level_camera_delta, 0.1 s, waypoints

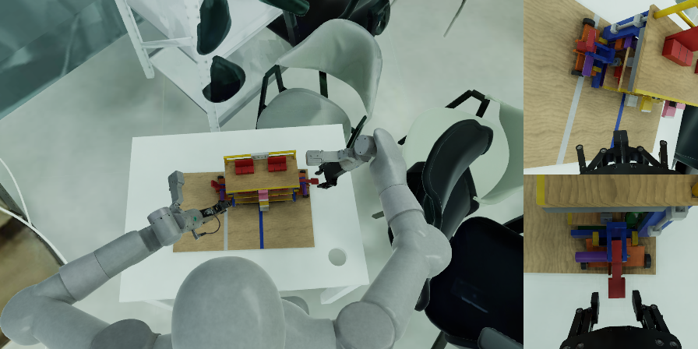R 194 1215 513, -47 88 -2, -10 -3 99, 40. L -129 1142 378, 46 77 43, 73 -61 32, 0. Camera 1278, 0 92 40, 100 1 0

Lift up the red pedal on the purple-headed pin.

R502501501500501499500 L508507479495469487500
